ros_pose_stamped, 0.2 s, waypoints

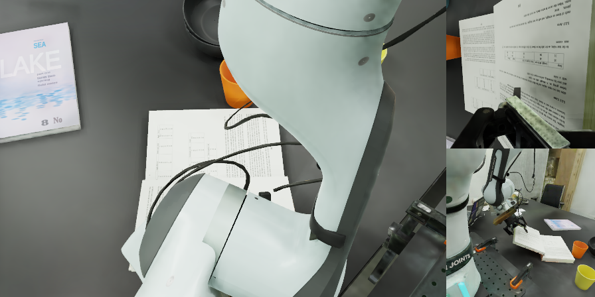R 408 138 91, 37 -55 -75, -54 53 -65, 67. Camera 152 389 823, 40 -42 -81, -72 -70 0
pose: {position: {x: 0.4084, y: 0.1385, z: 0.0908}, orientation: {x: -0.342, y: 0.871, z: -0.344, w: 0.075}}
gripper: {position: 0.0665}

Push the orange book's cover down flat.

pose: {position: {x: 0.4374, y: 0.1574, z: 0.0656}, orientation: {x: -0.351, y: 0.864, z: -0.348, w: 0.096}}
gripper: {position: 0.0657}
